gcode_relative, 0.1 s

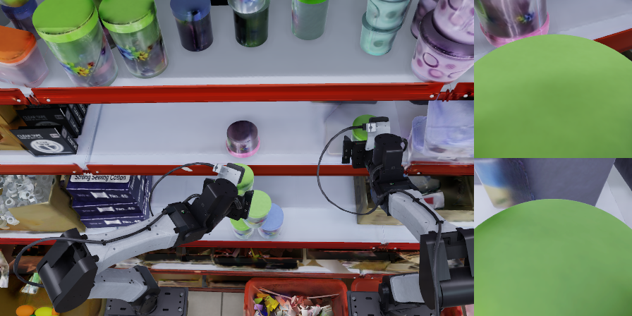R 400 -260 373, 90 8 -42, 9 -100 1, 97. L 259 79 351, 74 -33 -59, -38 -92 5, 80. Camera -250 -1 1339, 52 7 -85, 4 -100 -6

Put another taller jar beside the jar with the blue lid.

T1 G91 G1 X0.0 Y0.0 Z0.0 A0.0 B0.0 C0.0 S98.2
T2 G91 G1 X-0.2 Y-25.5 Z-9.9 A0.6 B0.0 C0.6 S73.7
